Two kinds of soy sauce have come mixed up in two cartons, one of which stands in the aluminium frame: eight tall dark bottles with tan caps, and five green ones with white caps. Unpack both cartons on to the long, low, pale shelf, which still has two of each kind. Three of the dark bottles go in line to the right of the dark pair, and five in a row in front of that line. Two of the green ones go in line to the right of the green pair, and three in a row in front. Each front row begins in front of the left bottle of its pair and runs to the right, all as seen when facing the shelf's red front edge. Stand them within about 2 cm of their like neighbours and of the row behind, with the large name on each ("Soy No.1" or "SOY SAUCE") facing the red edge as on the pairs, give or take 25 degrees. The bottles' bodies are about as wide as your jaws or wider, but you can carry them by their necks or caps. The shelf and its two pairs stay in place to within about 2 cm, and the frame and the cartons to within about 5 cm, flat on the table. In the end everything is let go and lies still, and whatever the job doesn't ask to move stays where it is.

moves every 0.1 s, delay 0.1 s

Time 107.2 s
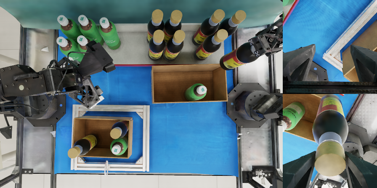C586 R579623290500600501591500541035 L456645266508599511562503422046

R502504518 L509503467502503497500
R503505521499501500490 L511504459502504497500
R503504516 L508503468502504498500
R501505513 L508505470502504498500
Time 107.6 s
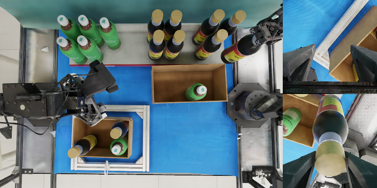C586 R581625297500600500592500540035 L460645253513598512560502420046

R501507512 L510505467502503497500
R501509514 L512506459502504497500
R501508510 L509505468502504498500
R500511508 L509504469502503497500
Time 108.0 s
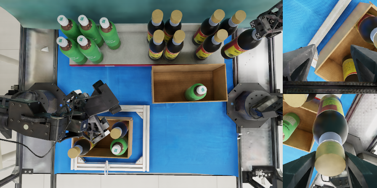C586 R581626302499600501592500540035 L463647241516598513558502418046

R500514507 L512503467502502495500
R500517509499499499490 L514504459502504495500
R501513506 L510502470501504497500
R500515503 L509502471502503497500
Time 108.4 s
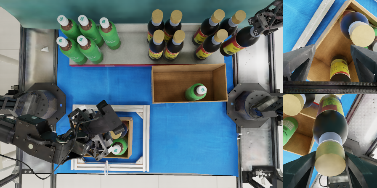C586 R581629304499600502592500540035 L466649232520597515557501418046

R500519502 L511504468502501496500
R500520502498499500490 L511505463502503495500
R500522501 L511506462502503495500
R499522499499498500490 L511507466502502495500
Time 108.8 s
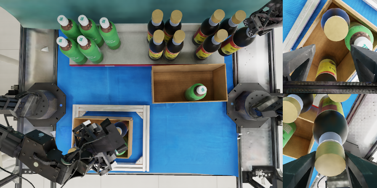C586 R581634306500600501591500541035 L469651222524596516556500417046

R499519497 L509506471503502496500
R498518496 L507506476502502497500
R498517495 L506507481502501497500
R498516495 L506506484502501497500
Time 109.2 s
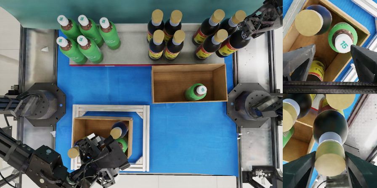C586 R581641306500600501591500542035 L472654212527594518556500417046

R498513495 L504505487
R498511495 L502505491
R498510495500498500490 L502505494
R498510495 L501506496
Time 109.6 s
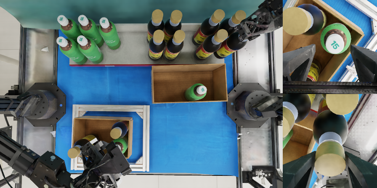C586 R581645306500600501591500542035 L473656210529594519555499417046

R498509495 L499508497
R498510495 L498510498
R498507495 L497509498
R498504495 L498506498
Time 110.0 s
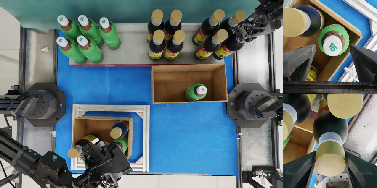C586 R581648306500600501590499543035 L474658209530594518555499417046

R499502495 L498504498
R499502495 L497503498
R499502495 L497503498
R499502495 L497502498
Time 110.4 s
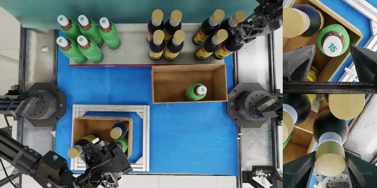C586 R580648306500600501590499543035 L474659209530594519555499417046

R499501497 L498501499
hold
hold
hold
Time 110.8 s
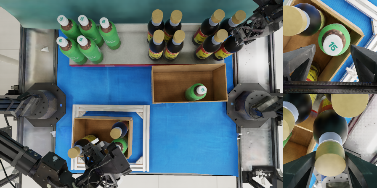C586 R580648305500600501590499543035 L473659209530594519555500416046

hold
R498501503 L500512499
R496501508 L499524499
R496505508 L499530498
R496508508 L500531499
R497510507 L500524499
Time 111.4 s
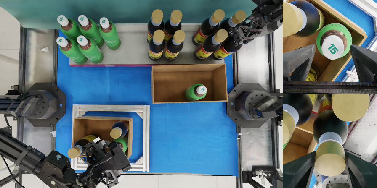C586 R580649306500600501590500543035 L473667209530593519555500416046

R498512504 L500517499
R499511503 L500510500
R500509503 L500506500
R500507502499500500520 L500503500500500501460
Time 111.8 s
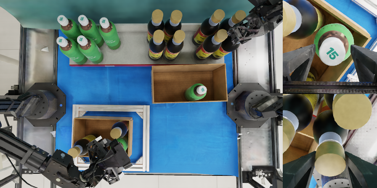C586 R579652307499600502590500543035 L473672209530593519555500416046

R500504502499500500520 L500502500500500501460
R500503502499500499517 L501501500500500500468
R500503502 L501501500500500500472
R501503502 L501501500500500500472
